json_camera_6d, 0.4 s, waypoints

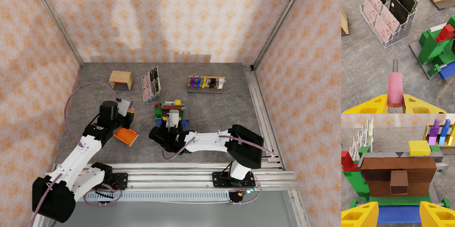R 6 27 916, 2 -62 79, 100 3 0, 41. L -198 -1 902, 32 -31 89, 92 34 -21, 14. Camera 953, 1 -49 -87
{"right": {"position": [0.006, 0.027, 0.916], "rotation": [0.021, -0.788, -0.616, 1.000, 0.028, -0.001], "gripper": 0.041}, "left": {"position": [-0.198, -0.001, 0.902], "rotation": [0.242, -0.885, -0.397, 0.915, 0.345, -0.210], "gripper": 0.014}}

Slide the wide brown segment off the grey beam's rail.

{"right": {"position": [0.008, 0.027, 0.915], "rotation": [-0.002, -0.778, -0.628, 0.999, 0.025, -0.034], "gripper": 0.040}, "left": {"position": [-0.194, -0.013, 0.902], "rotation": [0.252, -0.862, -0.440, 0.904, 0.372, -0.211], "gripper": 0.010}}
